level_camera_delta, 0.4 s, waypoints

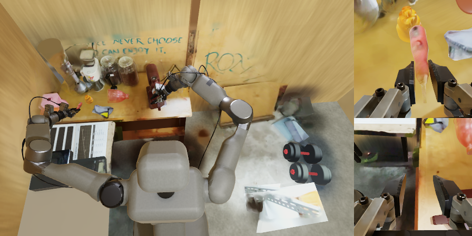R -143 1019 710, -71 70 -8, -12 0 99, 37. L -665 1167 739, 28 66 70, 93 -1 -36, 17. Camera 1235, 1 87 50, 100 -1 0

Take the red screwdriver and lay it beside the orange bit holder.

R509496495500499500502 L480536504499492500483
